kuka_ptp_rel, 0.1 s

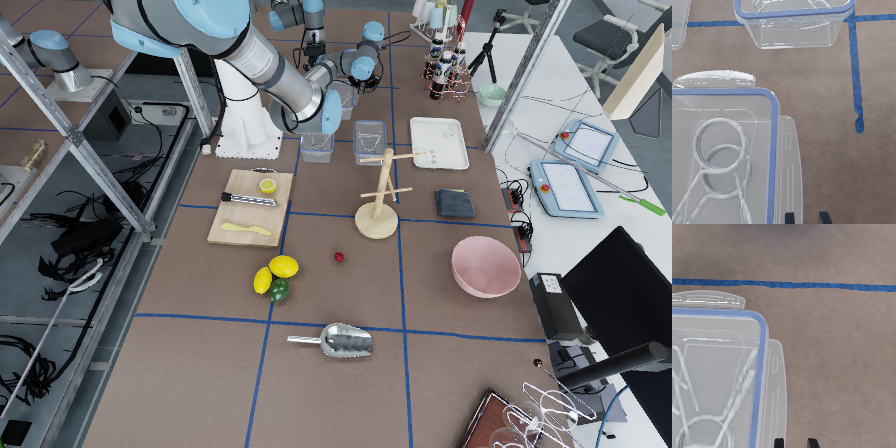R joints 28 -18 51 -66 117 -15, 448 211 101, -8 29 -96, 100 1 -8, 19. L joints -19 -90 -121 -122 -100 9, 263 241 104, 8 -29 -95, -100 -1 -8, 20. Camera 396 -1134 1002, -2 57 -82, 100 5 1

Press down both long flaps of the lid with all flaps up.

R: PTP_REL {A1 0.01, A2 -0.05, A3 0.10, A4 -0.06, A5 -0.01, A6 -0.01}
R: GRIP(18.9)
L: PTP_REL {A1 0.00, A2 -0.01, A3 -0.04, A4 0.06, A5 0.00, A6 0.00}
